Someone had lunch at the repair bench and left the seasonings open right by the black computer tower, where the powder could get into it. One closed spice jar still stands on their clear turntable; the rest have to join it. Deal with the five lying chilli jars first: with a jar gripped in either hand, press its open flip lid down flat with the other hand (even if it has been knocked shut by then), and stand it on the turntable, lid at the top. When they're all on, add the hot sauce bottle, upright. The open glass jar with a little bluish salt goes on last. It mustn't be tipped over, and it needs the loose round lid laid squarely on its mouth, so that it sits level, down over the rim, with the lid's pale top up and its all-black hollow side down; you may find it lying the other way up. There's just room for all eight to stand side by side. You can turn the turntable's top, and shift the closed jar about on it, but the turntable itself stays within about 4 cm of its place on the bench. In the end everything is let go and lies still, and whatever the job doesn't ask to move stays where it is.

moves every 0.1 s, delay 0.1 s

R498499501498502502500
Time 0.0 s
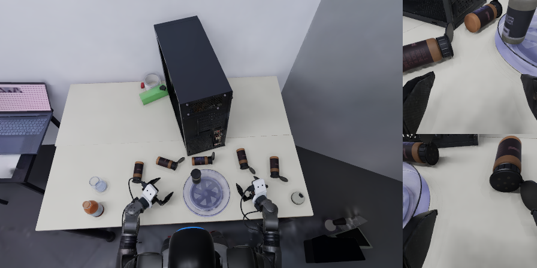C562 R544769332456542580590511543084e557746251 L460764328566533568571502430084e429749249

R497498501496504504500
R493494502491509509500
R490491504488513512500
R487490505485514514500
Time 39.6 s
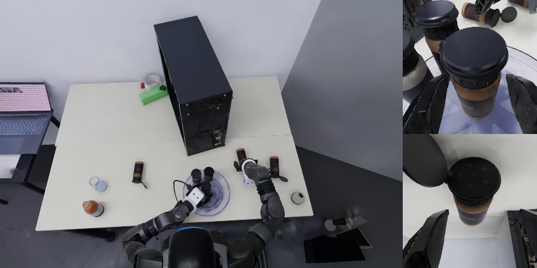C562 R545768357494581558401503486062e557718290 L505760324565535568571506429055e433746270

R508516509 L482487484
R506511506 L477479477
R505505503e495494505 L478475475
R503503501e498493503 L482474477
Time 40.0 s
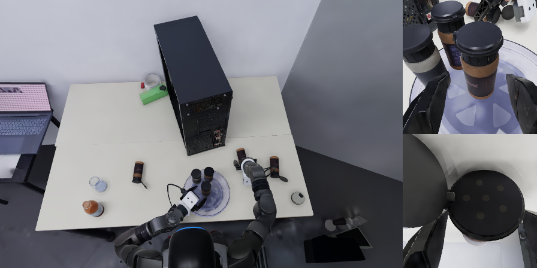C562 R546775361496580559401505487062e551721294 L498756318563536568571508430055e427743266

R502502499 L489483486
R503504497 L496492493
R503501498 L499500498
R503500499 L499502499
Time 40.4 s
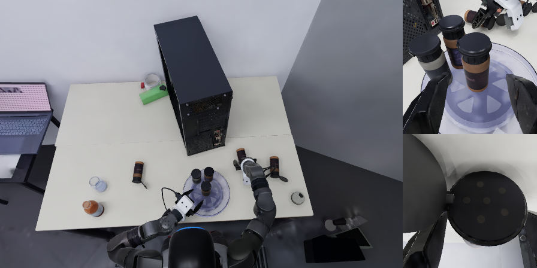C562 R546776361496581559401505486062e551719294 L495750314565535568571507429055e423740264

L499502499
L499502500
L499502500
L499502500
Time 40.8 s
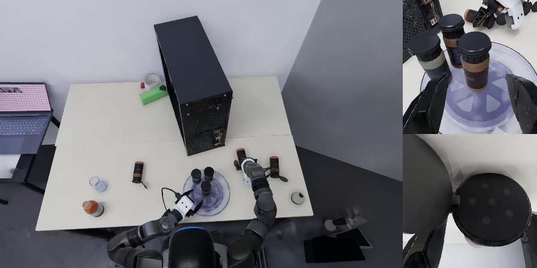C562 R547776361496581559401506486062e551719294 L495750313565535568571507429055e423740264

hold
hold
R500500500500500500460
R500500500500500500460
R500500500500500500460
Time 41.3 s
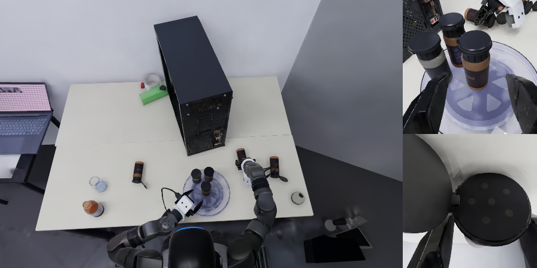C562 R547776361496581559401506487045e551719294 L495750313564535568571507430055e423740264

R500500500500500500461
R500500500500500500461
R500500500500500500461
R500495500 L496498499503502500500
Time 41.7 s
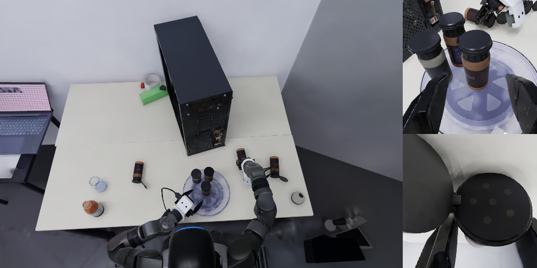C562 R547776361497581559401506487041e551719294 L495750313564536568571507430055e422740263

R499490500 L492497499505504500500
R492472497502502505490 L486490500512508499500
R484457496504505510490 L483484500518511498500
R470451491507508520490 L479481500521513498493
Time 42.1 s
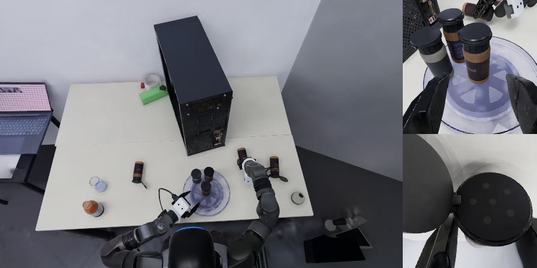C562 R548770360497580559401505490041e554717292 L491751312568533565566510426055e418736258

R457455486508510528490 L481479499522515498493
R447454482507511537490 L481477499523517500479
R440447483508512543490 L480476499524520502482
R437444481502510547490 L478476498527525507474
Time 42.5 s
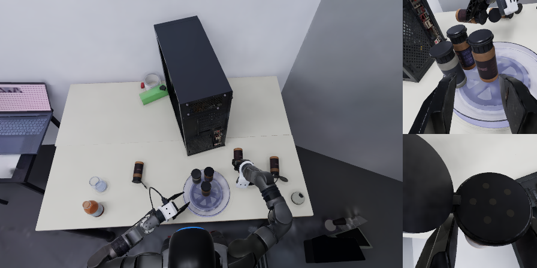C562 R537758353482575564404474504041e563716284 L483746310579520558552528419036e413728250

R437443479497508549490 L477477497529528511482
R434445478491505549490 L475481496530526511477
R435451475486504547490 L474485495530522509485
R433462472481502546490 L482491497530519506500
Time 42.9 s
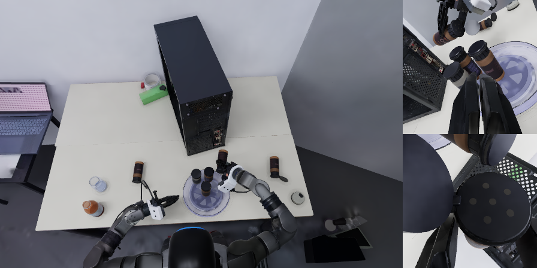C562 R516743344451562562432429518041e565719280 L475740307592516536521558421002e412725252

R432472469478502545490 L490494498530518504500
R436482470476502540490 L503498501521512503500
R441486472476502536490 L510502503511506503500
R458491480482502526490 L509502502504502502500
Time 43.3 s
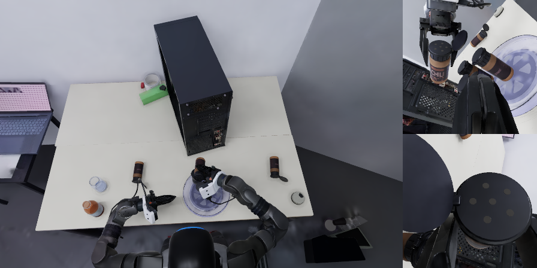C562 R491736333425546547474414543041e561727282 L473739306597512521504580440000e415731257

R472495485487501518490 L505500502
R488496493494501509490 L501499501
R494496496499500505490 L501498501
R498496498 L500497501
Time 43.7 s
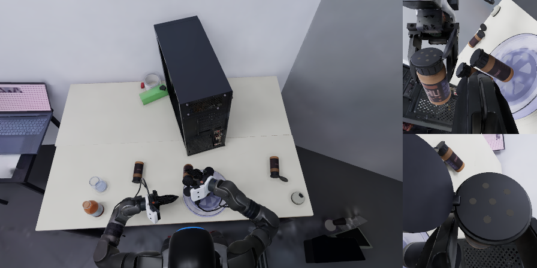C562 R482736328418540541490419558041e556733283 L475740306597513520501581441000e415732258

R497495498 L500497501
R497495498 L500498501
R497495498 L500498501
R499495499 L500498501
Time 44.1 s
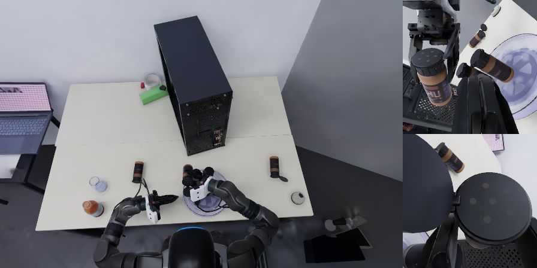C562 R482736328418539541491419558041e556733283 L475740307597513520502581441000e415732258

R499496500
R500497500
hold
hold
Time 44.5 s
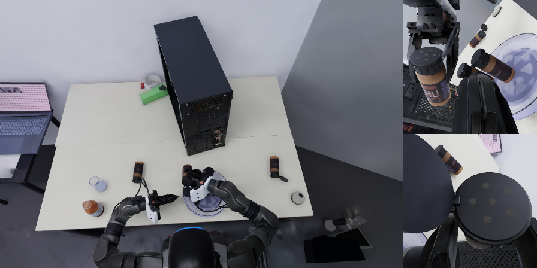C562 R481735328417537541492418557041e556733283 L475740307597513520502581442000e415732258

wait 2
L506500501
L512500501
L527501500
L537503499
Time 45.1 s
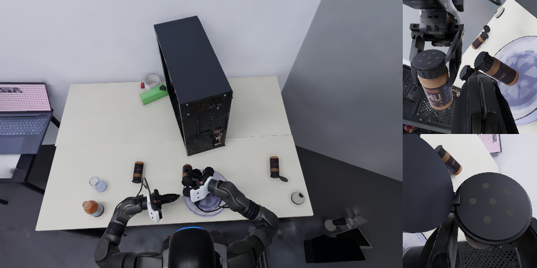C562 R482735328417537541492418557041e556734283 L477738307597511521503581442000e416732258

L534492496
L524482494500499503500
L512472501500495506500
L505463509499490507500
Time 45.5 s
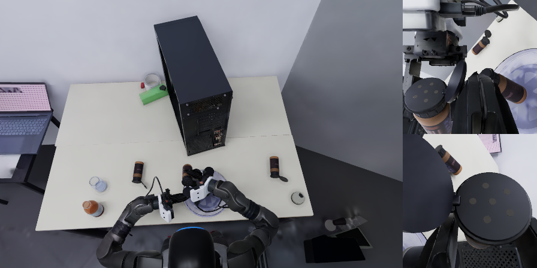C562 R482735328417537542492418557041e556734283 L488734307597514521501581442000e416732261

L497470520499486508500
L493482526499485509500
L493497525499489506500
L495505520499494503500
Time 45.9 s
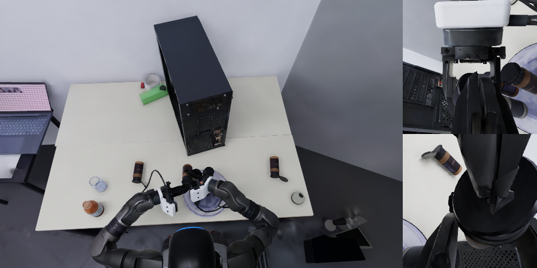C562 R482735328417537542492418557041e556733283 L488725313591523535502582442000e414725263

L497508513
L497508509
L498505505
L497505504
